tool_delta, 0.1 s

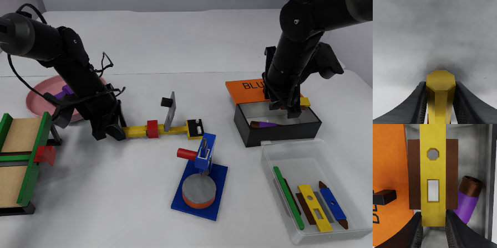R 193 337 450, 6 94 33, 12 33 -94, 22. L -153 408 424, 31 95 4, -11 -1 99, 25. Camera 427, 0 67 74, 100 0 0

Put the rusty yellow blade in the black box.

R501506517501499501478 L500500500500500500475
